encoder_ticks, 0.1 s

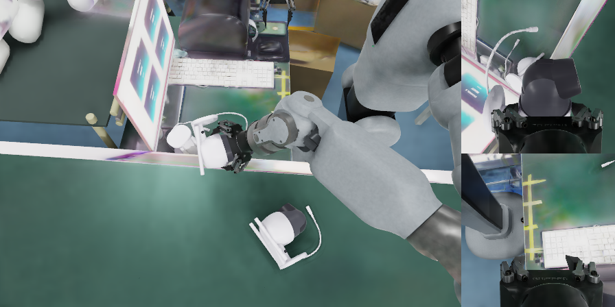R joints -148 -7 104 119 22 -35 -75, 299 -276 227, -8 30 -95, 99 -7 -10, 71. L joints 139 8 -90 -129 29 0 51, 459 240 254, 55 -20 -81, -37 81 -45, 87. Camera 399 600 947, 3 -46 -89, -100 -7 0
361,1967,3234,3405,2302,1648,1196,71,3635,2135,1021,580,2374,2049,2624,87

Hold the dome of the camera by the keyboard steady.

361,1967,3234,3405,2302,1648,1196,70,3641,2101,1024,569,2349,2041,2590,70
